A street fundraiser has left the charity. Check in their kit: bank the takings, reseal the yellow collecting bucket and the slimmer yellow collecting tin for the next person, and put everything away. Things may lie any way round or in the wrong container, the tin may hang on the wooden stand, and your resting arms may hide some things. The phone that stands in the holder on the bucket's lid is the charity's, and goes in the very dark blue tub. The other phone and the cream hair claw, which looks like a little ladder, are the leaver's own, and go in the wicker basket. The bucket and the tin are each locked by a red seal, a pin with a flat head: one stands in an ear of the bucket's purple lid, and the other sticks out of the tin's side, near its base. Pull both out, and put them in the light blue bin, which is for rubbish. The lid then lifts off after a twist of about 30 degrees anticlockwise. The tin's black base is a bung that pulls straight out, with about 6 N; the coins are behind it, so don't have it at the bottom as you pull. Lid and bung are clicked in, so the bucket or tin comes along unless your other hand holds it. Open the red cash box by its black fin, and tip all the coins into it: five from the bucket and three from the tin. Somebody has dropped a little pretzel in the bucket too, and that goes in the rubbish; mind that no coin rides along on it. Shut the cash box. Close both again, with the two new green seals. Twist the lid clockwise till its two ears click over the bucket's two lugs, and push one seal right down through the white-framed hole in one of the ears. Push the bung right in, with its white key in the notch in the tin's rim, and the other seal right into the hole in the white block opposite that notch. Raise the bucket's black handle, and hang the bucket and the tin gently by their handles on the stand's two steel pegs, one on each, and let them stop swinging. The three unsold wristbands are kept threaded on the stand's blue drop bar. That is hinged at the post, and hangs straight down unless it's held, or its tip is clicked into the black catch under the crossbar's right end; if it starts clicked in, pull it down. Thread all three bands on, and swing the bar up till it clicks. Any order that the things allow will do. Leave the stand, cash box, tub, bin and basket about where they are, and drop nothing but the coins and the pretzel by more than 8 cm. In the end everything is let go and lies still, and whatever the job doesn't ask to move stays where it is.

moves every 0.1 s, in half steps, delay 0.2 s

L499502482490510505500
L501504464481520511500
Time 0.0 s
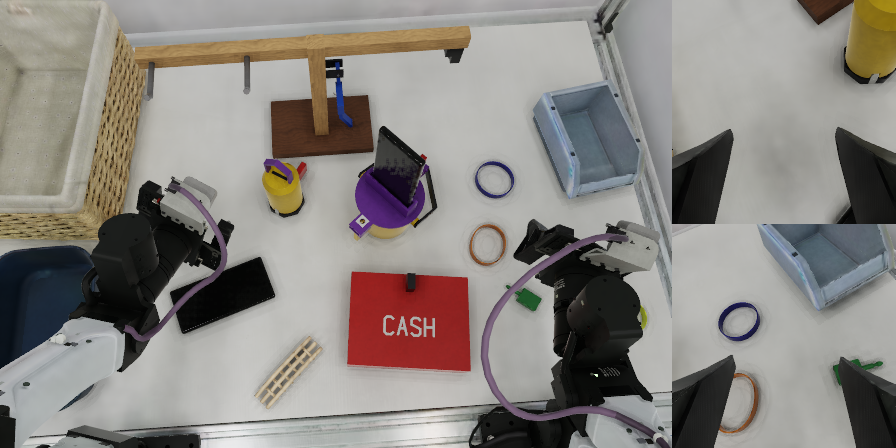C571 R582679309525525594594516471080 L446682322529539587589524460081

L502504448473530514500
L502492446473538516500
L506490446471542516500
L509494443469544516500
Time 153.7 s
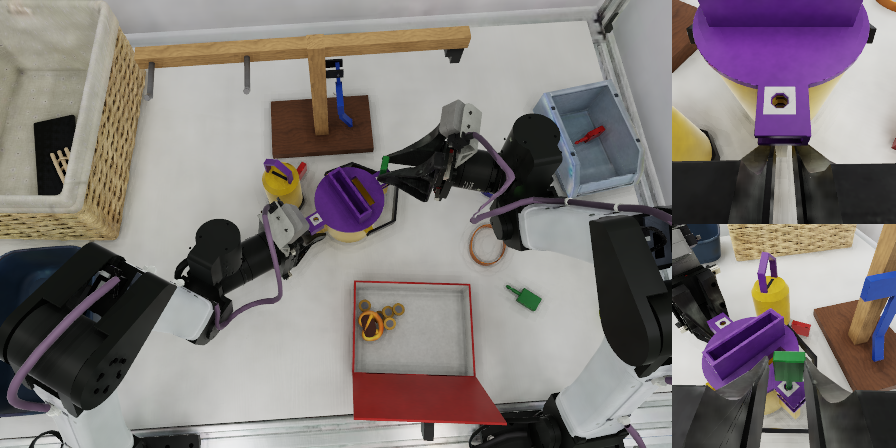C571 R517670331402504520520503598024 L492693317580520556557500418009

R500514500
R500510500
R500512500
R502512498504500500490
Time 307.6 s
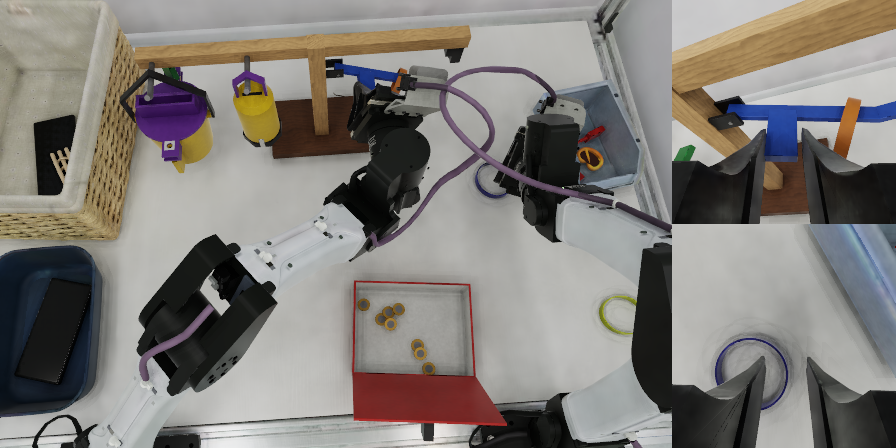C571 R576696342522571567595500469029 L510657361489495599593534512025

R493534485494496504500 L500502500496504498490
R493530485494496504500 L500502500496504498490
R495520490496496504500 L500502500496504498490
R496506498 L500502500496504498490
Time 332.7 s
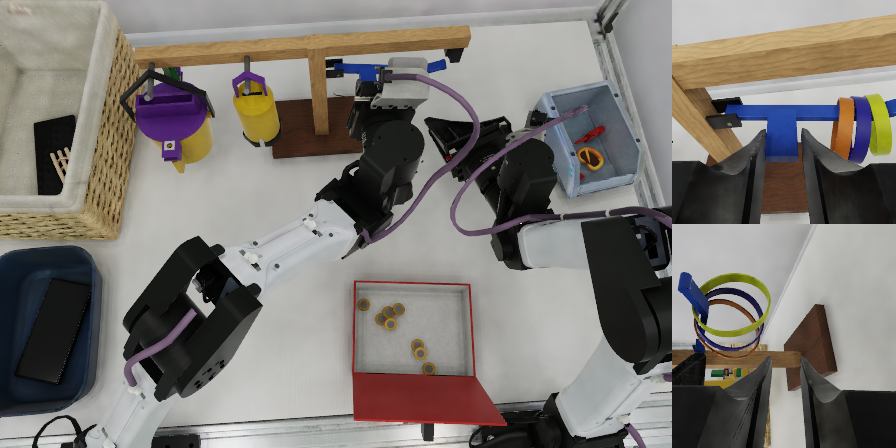C571 R537677354466521592532594490019 L510655361491497600599512510024

R498506498 L498490500500498470490
R498506498 L498490500500498470490
L498492500502498476490
L498496498501498484490
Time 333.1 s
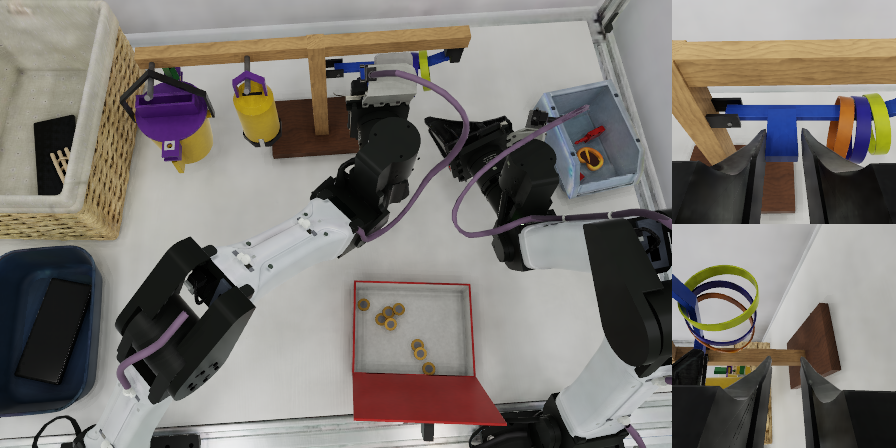C571 R537676353465520591532594492019 L509654361490498600600500510024

L498496498503496484490
L498494500503496484490
L498494500503496484490
L498496500503496486490
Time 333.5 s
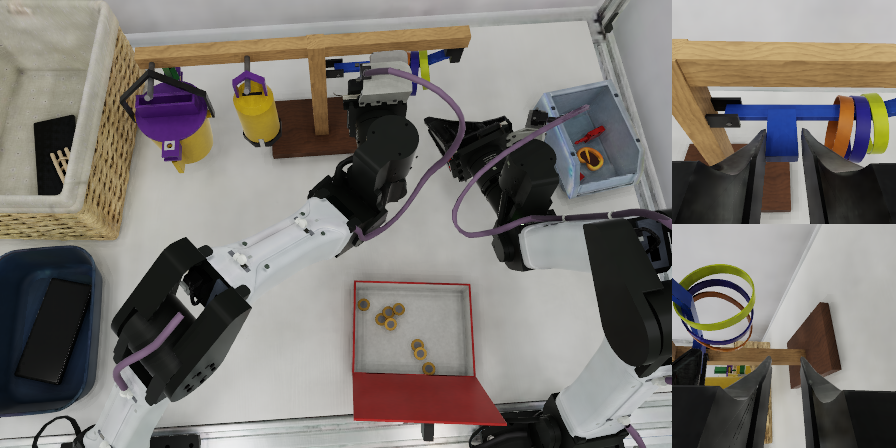C571 R537676353465520591532594492019 L509653361491499600600497509024

L498494500503496486490
L498496500503496488490
L498496500503496490490
L498496500503496492490
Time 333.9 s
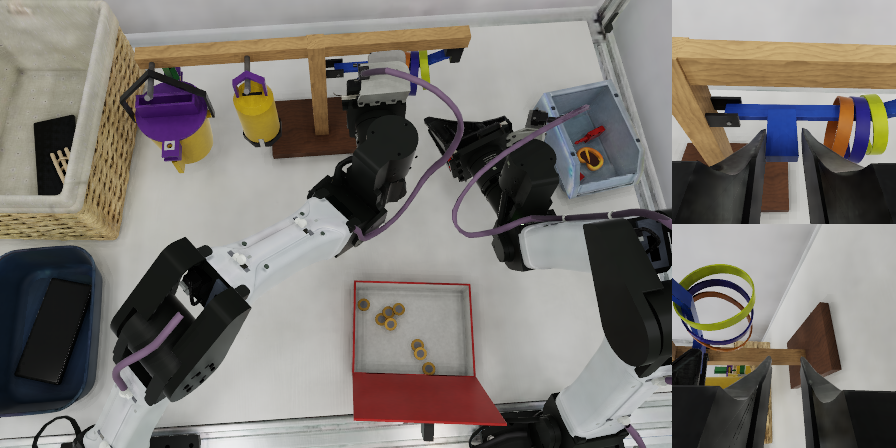C571 R537676353465520591532594492019 L509654361491499600599495509025

L498496500502496494490
L498496500
L498496500
L498494500
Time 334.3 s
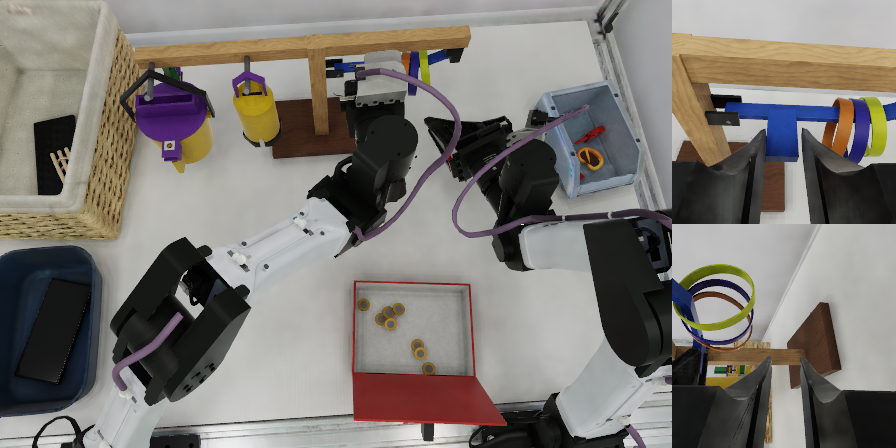C571 R537676353465520591532594492019 L509654361490499600599492510025

L500496500
L500498500500500502490
L500500500
L500502500
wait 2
L500502500498500504526
L500502500498500504526
L500502500498500504525
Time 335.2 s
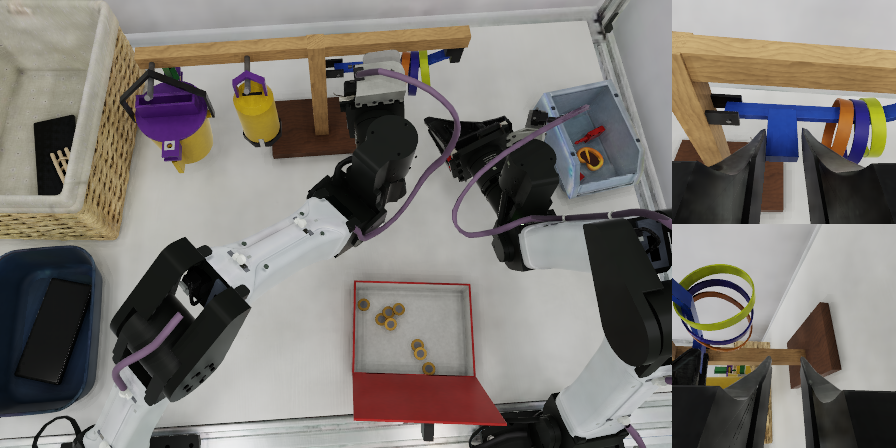C571 R537676353465520591532594492019 L509654361490499599599491510025

L498502500497500512500
L496502500497500516500
L496502500497500516500
L496502500497500514500
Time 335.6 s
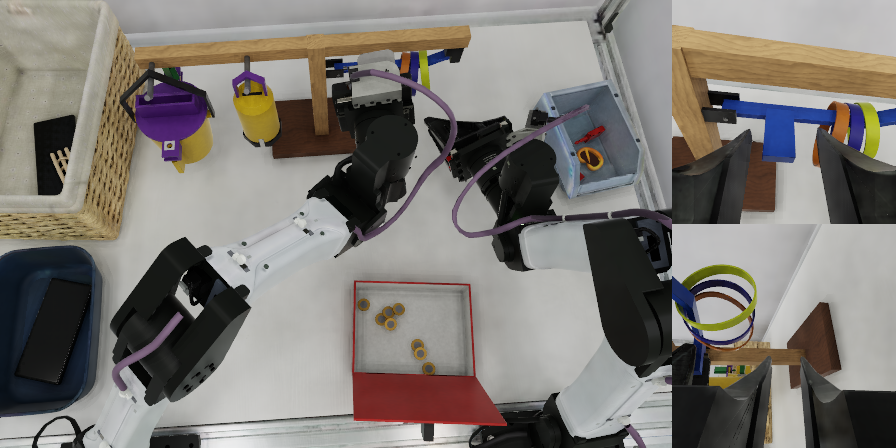C571 R537676353465520591532594492019 L510654361490499599598485510050

L498502470497500512500
L503500440497500508500
L501496416
L508472400500502498500
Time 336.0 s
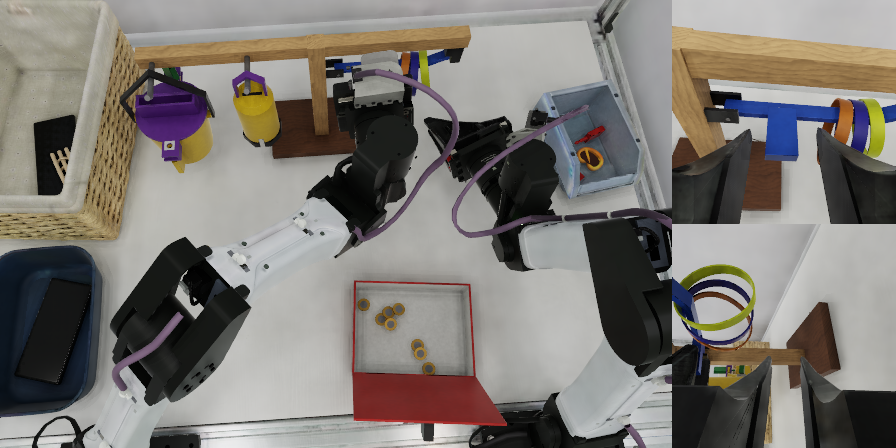C571 R537676353465520591532594491019 L509654361490500599599489510050

L509446418505500490500
L500434424501498486500
L494440425493498483500
L491460415483498487500
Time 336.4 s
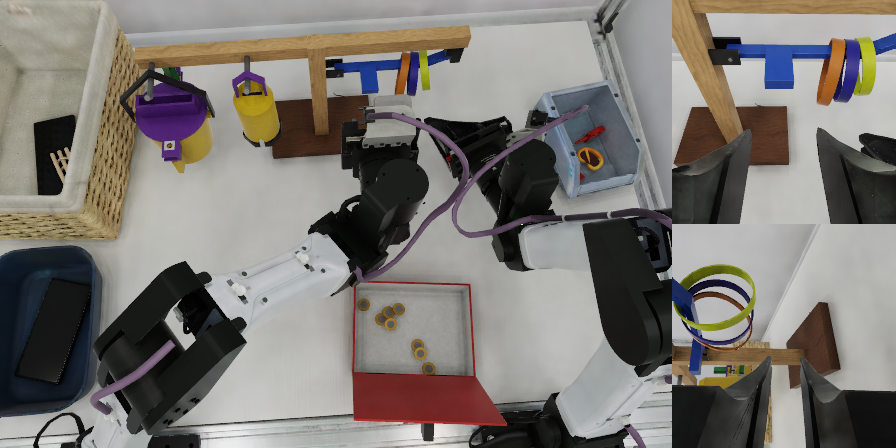C571 R537676353465520591532594491019 L511659347493505600600498508050

L494470405477500486500
L496478399473500488500
L492492399469500491500
L488500399466500493500
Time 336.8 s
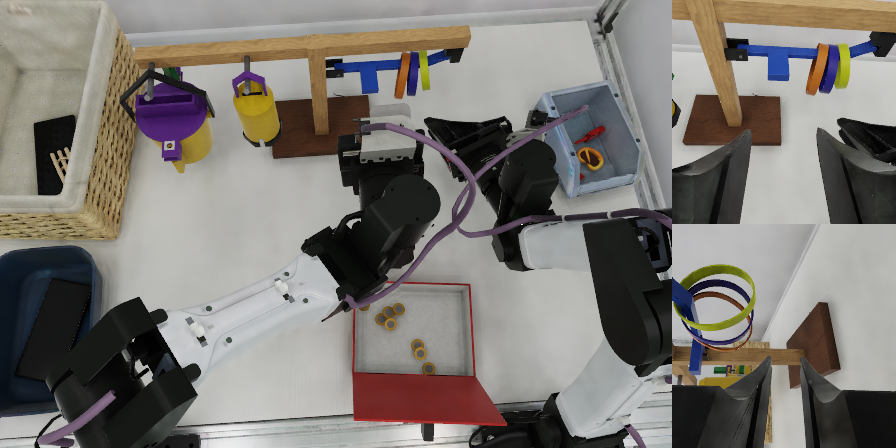C571 R537676353465520591532594491019 L512649335495510599599491506050

L484504398466500495500
L486498401468498493500
L488490399469498491500
L490482399471498488500
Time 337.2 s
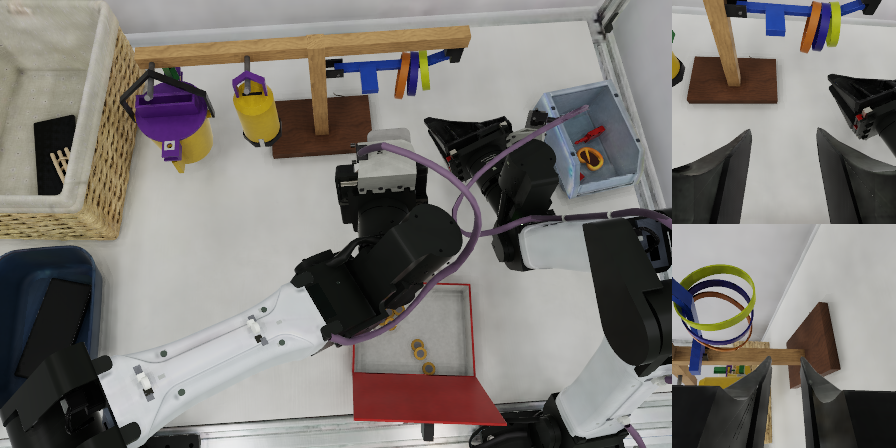C571 R537676353465520591532594491019 L512648320498525597599490505050

L490480399471498488500
L488484397469500487500
L490486397469500489500
L488490397467500489500
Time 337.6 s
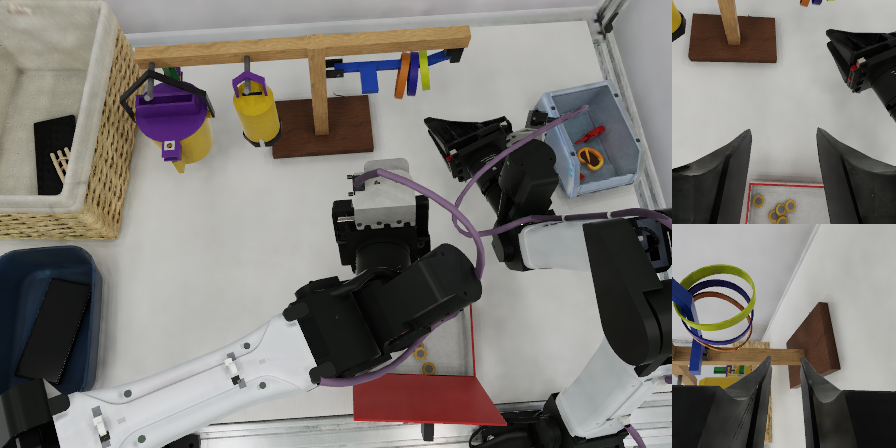C571 R537676353465520591532594491019 L512647306500538593599488505050

L488492395467500489460
L486494395467500489460
L486494397469500489461
L486494397469498489489
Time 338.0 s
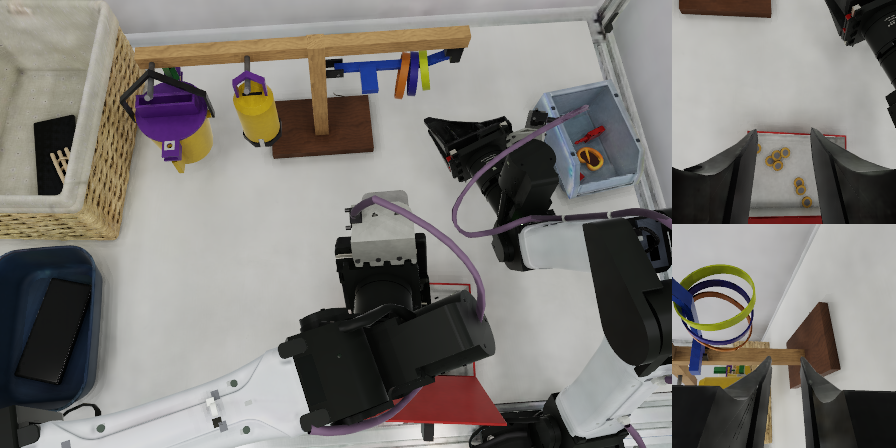C571 R537676353465520591532594491019 L513647293504549587599485504040

L486494397469498489500
L488494397469498489500
L486496397469498489500
L486496399469498489500
